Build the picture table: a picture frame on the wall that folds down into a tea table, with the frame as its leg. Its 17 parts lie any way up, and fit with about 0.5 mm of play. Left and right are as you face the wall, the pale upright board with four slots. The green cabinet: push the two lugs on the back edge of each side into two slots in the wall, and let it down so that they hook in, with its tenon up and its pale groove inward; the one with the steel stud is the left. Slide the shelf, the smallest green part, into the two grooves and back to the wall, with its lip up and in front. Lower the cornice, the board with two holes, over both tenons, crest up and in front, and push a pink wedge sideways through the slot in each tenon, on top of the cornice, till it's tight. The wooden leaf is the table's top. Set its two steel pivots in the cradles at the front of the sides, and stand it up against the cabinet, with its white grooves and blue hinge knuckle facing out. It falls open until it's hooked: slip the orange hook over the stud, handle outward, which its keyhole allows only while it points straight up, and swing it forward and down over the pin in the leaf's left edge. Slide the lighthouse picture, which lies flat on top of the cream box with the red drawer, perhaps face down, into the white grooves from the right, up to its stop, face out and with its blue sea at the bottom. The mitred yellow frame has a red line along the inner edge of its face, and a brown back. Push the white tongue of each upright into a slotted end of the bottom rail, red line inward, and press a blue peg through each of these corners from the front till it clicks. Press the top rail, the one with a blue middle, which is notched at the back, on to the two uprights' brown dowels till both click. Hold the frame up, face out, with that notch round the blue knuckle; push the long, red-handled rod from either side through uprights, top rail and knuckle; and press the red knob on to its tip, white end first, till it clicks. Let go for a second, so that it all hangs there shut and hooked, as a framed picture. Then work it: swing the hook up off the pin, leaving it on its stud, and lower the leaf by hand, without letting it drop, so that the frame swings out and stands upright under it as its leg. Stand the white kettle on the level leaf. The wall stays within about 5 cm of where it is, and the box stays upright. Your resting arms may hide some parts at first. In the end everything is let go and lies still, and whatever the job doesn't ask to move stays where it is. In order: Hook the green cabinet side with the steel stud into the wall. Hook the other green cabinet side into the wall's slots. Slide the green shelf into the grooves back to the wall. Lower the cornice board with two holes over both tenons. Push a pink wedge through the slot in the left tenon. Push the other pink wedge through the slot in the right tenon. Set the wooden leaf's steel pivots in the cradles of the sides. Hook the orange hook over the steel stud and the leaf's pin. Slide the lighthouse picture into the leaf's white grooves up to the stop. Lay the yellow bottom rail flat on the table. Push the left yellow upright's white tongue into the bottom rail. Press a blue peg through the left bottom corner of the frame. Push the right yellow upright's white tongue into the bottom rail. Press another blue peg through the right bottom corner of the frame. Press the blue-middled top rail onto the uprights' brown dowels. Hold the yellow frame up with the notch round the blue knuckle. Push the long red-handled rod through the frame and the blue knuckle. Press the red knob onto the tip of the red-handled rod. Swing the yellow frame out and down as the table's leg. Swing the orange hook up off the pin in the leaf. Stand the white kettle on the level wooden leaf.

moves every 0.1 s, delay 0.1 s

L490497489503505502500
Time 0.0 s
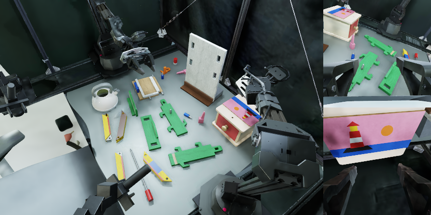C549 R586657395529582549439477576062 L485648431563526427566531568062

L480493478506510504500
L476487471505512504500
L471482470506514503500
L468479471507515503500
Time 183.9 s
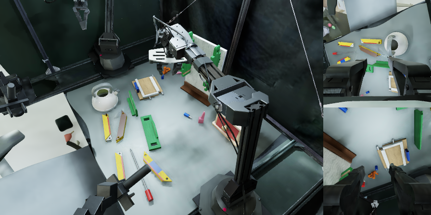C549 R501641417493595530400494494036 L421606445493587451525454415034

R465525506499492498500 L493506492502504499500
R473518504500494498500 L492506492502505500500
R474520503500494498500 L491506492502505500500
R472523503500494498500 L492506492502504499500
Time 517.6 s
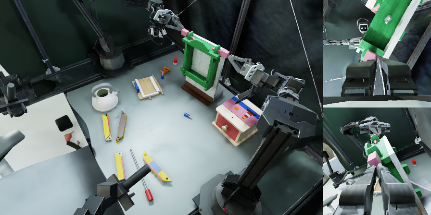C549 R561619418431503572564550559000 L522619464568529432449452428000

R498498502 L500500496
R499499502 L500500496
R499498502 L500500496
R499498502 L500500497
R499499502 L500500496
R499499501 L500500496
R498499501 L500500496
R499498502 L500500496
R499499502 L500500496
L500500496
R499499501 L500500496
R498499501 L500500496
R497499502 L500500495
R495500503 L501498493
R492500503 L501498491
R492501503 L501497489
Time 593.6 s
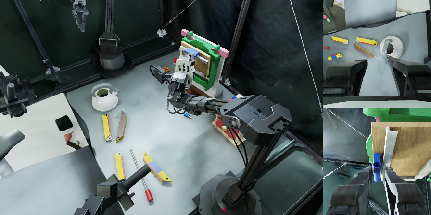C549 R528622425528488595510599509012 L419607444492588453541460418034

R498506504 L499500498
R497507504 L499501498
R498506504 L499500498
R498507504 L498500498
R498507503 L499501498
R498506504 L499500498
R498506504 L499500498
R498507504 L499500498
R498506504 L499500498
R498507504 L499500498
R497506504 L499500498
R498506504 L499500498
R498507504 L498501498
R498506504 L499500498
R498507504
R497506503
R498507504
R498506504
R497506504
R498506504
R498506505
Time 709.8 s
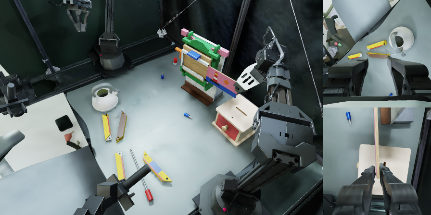C549 R569641395486596525575494565004 L419607442491588453489452413030

R493496507
R493496507
R493496507
R493496507
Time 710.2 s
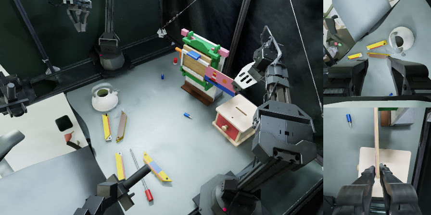C549 R567640397486596525575494565004 L419607442491588453489452413030

R493496507
R494496505
R496495504
R498496503
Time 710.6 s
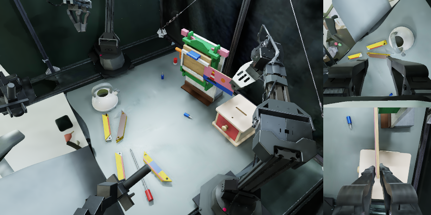C549 R566640398486596524575494565004 L419607442491588453489452413030

R497496502
R497496503
R497496503
R497496503
R497496502
R497496502
R497496502
R497496502
R497496502
R497496502
R497496502
R497496502
R497496502
R498496502
R496496504
R494496506
R493496507500500501497
R492497508
R495496506
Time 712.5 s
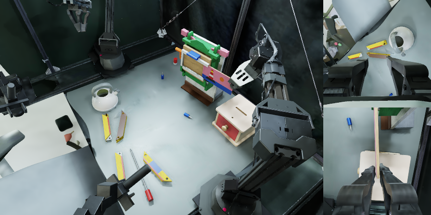C549 R565640400486596524575495566004 L419607442491588453489452413030

R497497503
R497497502
R498497502
R498498501
R498498501
R497497501
R498497501
R498498501
R498497501
R498497502
R498497501
R498497501
R498497501
R498497501
R496497503
R494497506
R492497508
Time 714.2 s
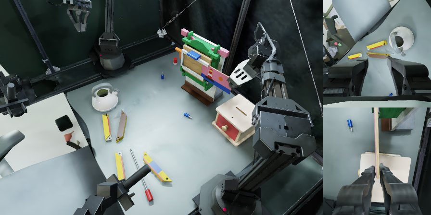C549 R564640400486596524575495565004 L419607442491588453489452413030

R492498508
R492498508
R492498508
R492498508
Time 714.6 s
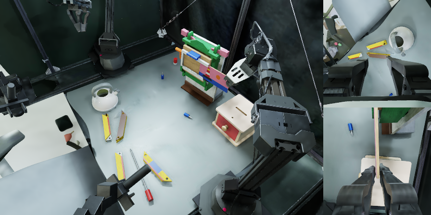C549 R561640403485596524576495565004 L419607442491588453489452413030

R492498507
R495498505
R497498503
R498498502
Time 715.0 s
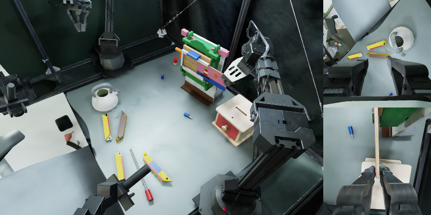C549 R560640404485596524575495565004 L419607442491588453489452413030

R497497502
R499497502
R498497501
R499497501
R499498501
R499497501
R499497501
R499498501
R499497501
R498497501
R498497501
R499497501
R499498501
R498497501
R499497501
R497498503
R495498505
R493498507
R492498507500500500497
R492498507
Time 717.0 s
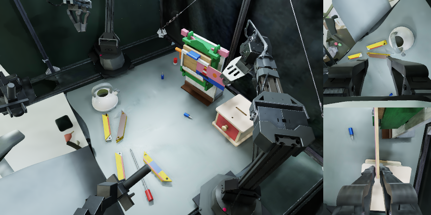C549 R559640406485596524575495566004 L419607442491588453489452413030

R492497507
R492498507
R492498506
R494498505
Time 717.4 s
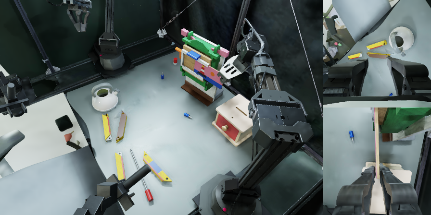C549 R557641408485596523575496566004 L419607442491588453489452413030

R496498503
R497498502
R497498502
R497498501
R497498502
R498498502
R498498501
R498498501
R498498501
R498498501
R497498501
R498498501
R498498501
R498498501
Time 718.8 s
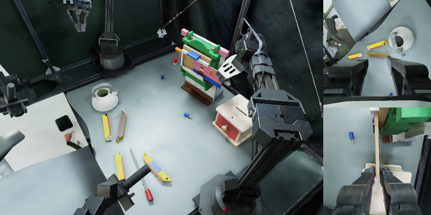C549 R556641408486596523575495566004 L419607442491588453489452413030

hold
hold
hold
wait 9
R500500500500500501520
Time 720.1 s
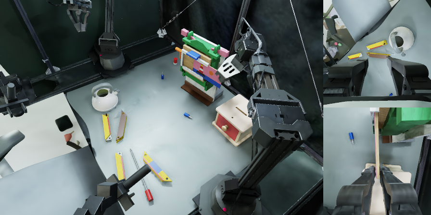C549 R556640408486596524575495565004 L419607442491588453489452413030

R500500500500500501520
R501501499499500500514
R503502498
R503503498
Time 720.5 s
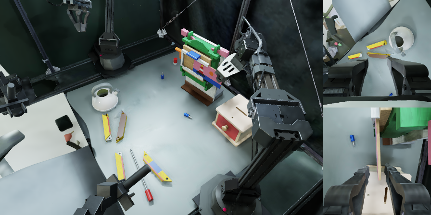C549 R555639409484596525575496565022 L419607442491588453489452413030

R504503498
R503504498
R504504497
R504504497
R504504497
R504504498
R504505498
R503503498
R504498496
R505492494
R504493495
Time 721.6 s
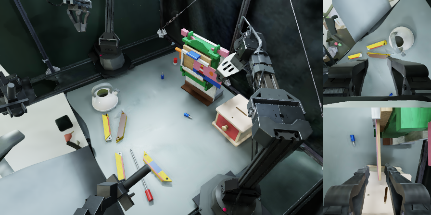C549 R555639409484596524575496566022 L419607442491588453489452413030

R505495497
R506497498
R505498498
R506499498
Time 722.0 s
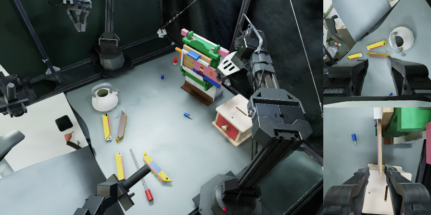C549 R555638408484596523575496566022 L419607442491588453489452413030

R505498498
R504499498
R503499498
R504499498
R503499498
R503499499
R503499499
R503500499
R502500499
R503500499
R502499499
R502500499
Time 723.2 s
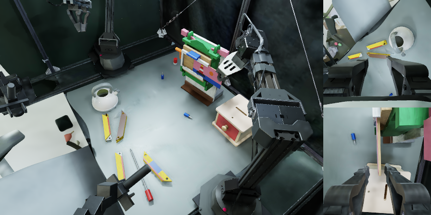C549 R556637408485596523575496566022 L419607442491588453489452413030

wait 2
R503488496
R504476493
R506459491
R508449490
R508462486497502506495
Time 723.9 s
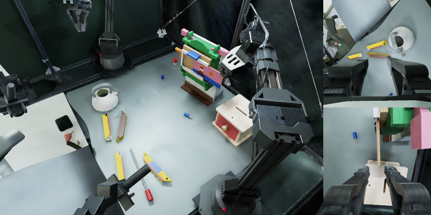C549 R557625405485596523575496566022 L419607442491588453489452413030

R506478483493503512495
R503501484491505516495
R500517487489506519500
R496527488488506521500
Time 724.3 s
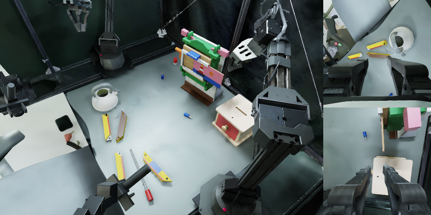C549 R559621400471594518578512562016 L419607442491588453489452413030

R496530489488507521500
R495529489489508522495
R494528490490508522495
R495525491490509522495
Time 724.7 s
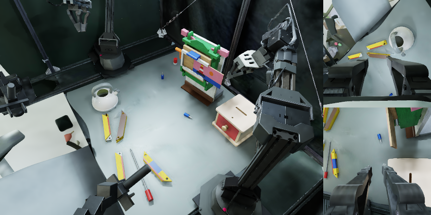C549 R558628396450586511577538552012 L419607442491588453489452413030

R495523492491510522500
R496521492492511522500
R497519493492512522500
R498517495493512522500
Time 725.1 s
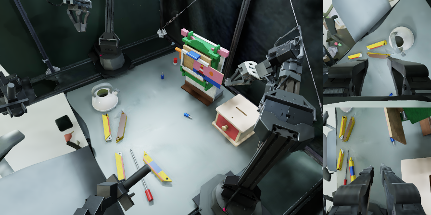C549 R558634394432573513570559540009 L419607442491588453489452413030

R498516495493512522500
R499513496494513522500
R500511497494513522500
R501509498495511519500
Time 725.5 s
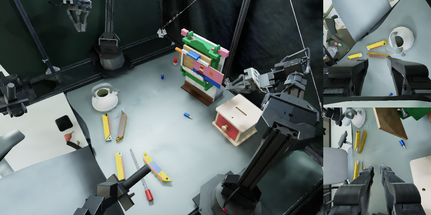C549 R558637393420556521560576527009 L419607442491588453489452413030

R501508499496509515500
R500507499497508513500
R500507499497508512500
R501506499497508512492
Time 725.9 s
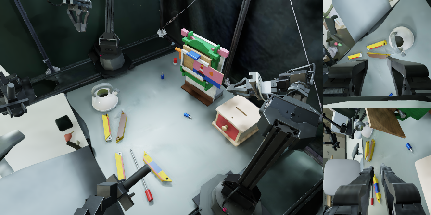C549 R559638392415545528551584519009 L419607442491588453489452413030

R502505500497508512492
R502506500497508513500
R502506500497508513500
R505505500497511515500
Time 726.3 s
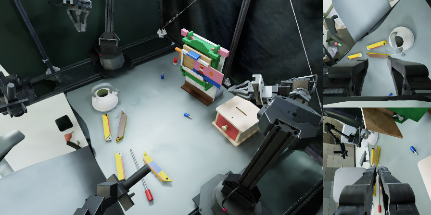C549 R560639393414536535543589514000 L419607442491588453489452413030

R507505501497514518500
R510506502497516520500
R511506502497517520500
R512506503498517520500
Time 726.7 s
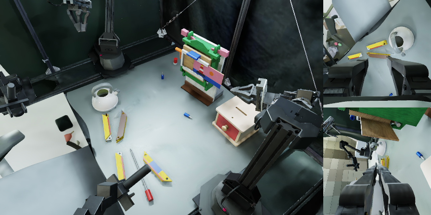C549 R564639393416521549528596507000 L419607442491588453489452413030

R512506504498518520500
R511507507497518519500
R509507510497518519500
R498507513497513514500
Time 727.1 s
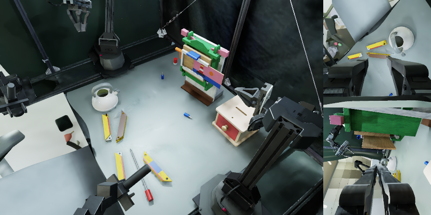C549 R568640396425506566510599503000 L419607442491588453489452413030

R491506514498507510500
R486505513498503506500
R484505511498501505500
R486505509498500505500
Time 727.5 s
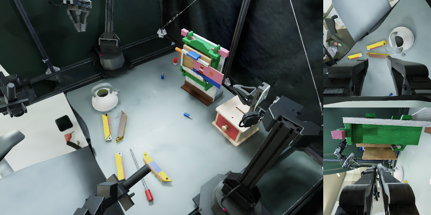C549 R566640401430502571505600502000 L419607442491588453489452413030

R488505506498500505500
R490506505498500504500
R490506505498500504500
R489506505498500504500
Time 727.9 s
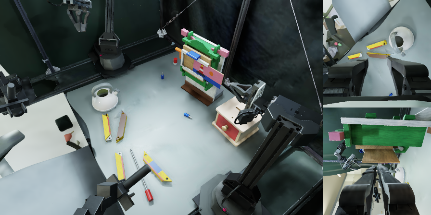C549 R563640403430502571504600502000 L419607442491588453489452413030

R490506505498500504500
R493506503498500504500
R494506501498500504500
R496506499498500504500
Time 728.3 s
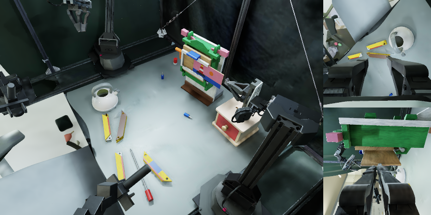C549 R562640404430501572503600502000 L419607442491588453489452413030

R496506499498500503500
R495506499498500503500
R495506498498500503500
R495505498498499503500
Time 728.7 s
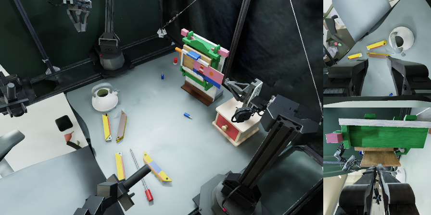C549 R562640405430501572503600502000 L419607442491588453489452413030

R495505499498499504500
R496505499498499504500
R496505499498500503500
R495505499498500503500
R496505499498500503500
R495505498498499504500
R496504498498499504500
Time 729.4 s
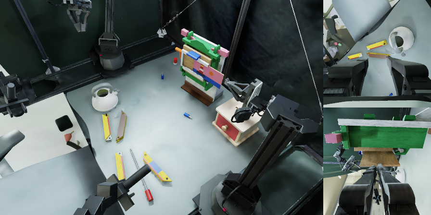C549 R562640405431501572503600501000 L419607442491588453489452413030

R493504501498499504500
R491505503498500503500
R492505503498500503500
R491505503498500503500
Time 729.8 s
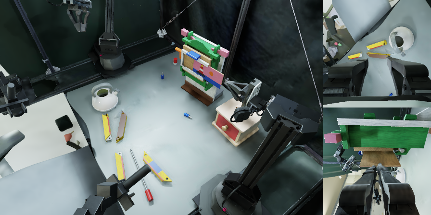C549 R561640405430501572503600501000 L419607442491588453489452413030

R492505504499500503500
R492504503498500503500
R493504501498499503500
R496505500498500503500
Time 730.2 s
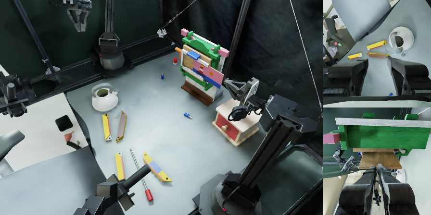C549 R560640407431502572504600501000 L419607442491588453489452413030

R496504499499499504500
R496504499498500504500
R496504499498500503500
R497504500499500503500
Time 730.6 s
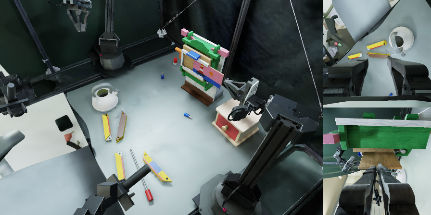C549 R560640407431501572503600501000 L419607442491588453489452413030

R496504499498500503500
R496504499498499503500
R495504499498499503500
R496504499499499503500
R496504499498499503500
R496504499498500503500
R496504499498500503500
R496504499499499503500
R496504499498499503500
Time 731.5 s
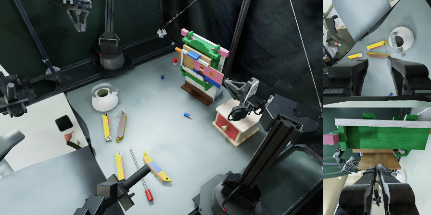C549 R560641407431501572503600501000 L419607442491588453489452413030

R495504499498499503500
R496503499499500503500
R496504499498500503500
R496504499498499503500
R496504499498499503500
R496504499498499503500
R494506498498499505500
R492507498497498506500
R492507498497498506500
R493506498497499505500
R495506498497500505500
R495506498497500504500
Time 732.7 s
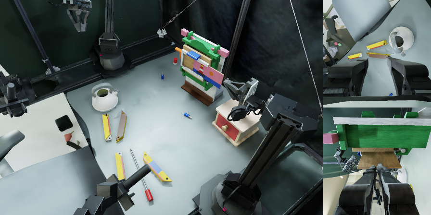C549 R559641407430500572501600501000 L419607442491588453489452413030

R497504499498500502500
R499502499499500501500
R499501499
hold
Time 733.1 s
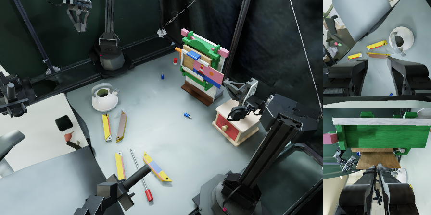C549 R559641407430501572502600500000 L419607442491588453489452413030

hold
hold
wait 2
R498502499
hold
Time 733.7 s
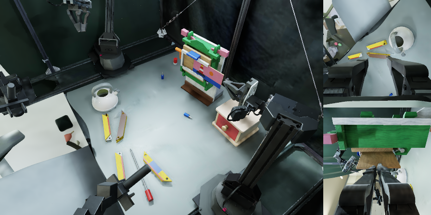C549 R559641407430501572501600500000 L419607442491588453489452413030

hold
R499502499
R499501499
R499502499
R499502500
R499502499
R499502499
R497502501
R494502504
R492502505
R491502506
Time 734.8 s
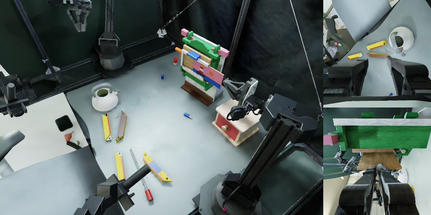C549 R558641408430500572501600500000 L419607442491588453489452413030

R492502507
R492502507
R495502506
R494503506
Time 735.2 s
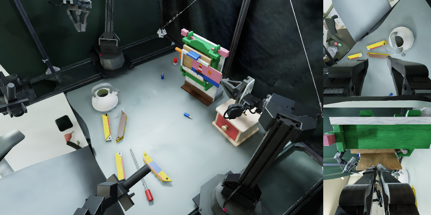C549 R556641409431500572500600500000 L419607442491588453489452413030

R494502507
R496501506
R497501505
R499501504
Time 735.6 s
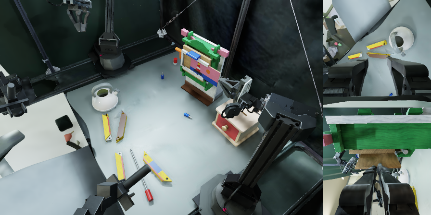C549 R555641410430500572500600500000 L419607442491588453489452413030

R499501503
R499501503
R499501503
R499501503
R499501502
R499501502
R499500503
R500501503
R499501502
R500501503
R500501503
R499501502
R499501502
R496500505
R494500508
R492500510
R492501510
